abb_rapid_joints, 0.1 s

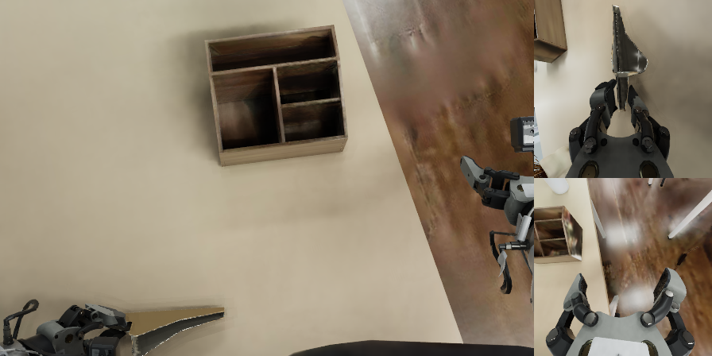R joints -90 -79 93 -126 -77 -2 64, 454 -244 198, 80 11 -59, 14 -99 0, 121. L joints 24 -7 39 -109 89 15 16, 212 274 36, 42 -62 -67, -87 -5 -50, 18. Camera 185 53 1017, 26 2 -97, 7 -100 0
T_ROB_R: MoveAbsJ [-89.6,-78.7,92.6,-126.5,-76.9,-2.1,63.8], vmax, fine, tool0;
T_ROB_R: g_MoveTo 120.6;
T_ROB_L: MoveAbsJ [24.5,-7.0,39.4,-108.5,88.6,15.1,15.6], vmax, fine, tool0;
T_ROB_L: g_MoveTo 17.7;

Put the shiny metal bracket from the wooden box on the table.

T_ROB_L: MoveAbsJ [24.7,-7.4,39.5,-108.1,88.4,15.8,15.8], vmax, fine, tool0;
T_ROB_L: g_MoveTo 0.0;
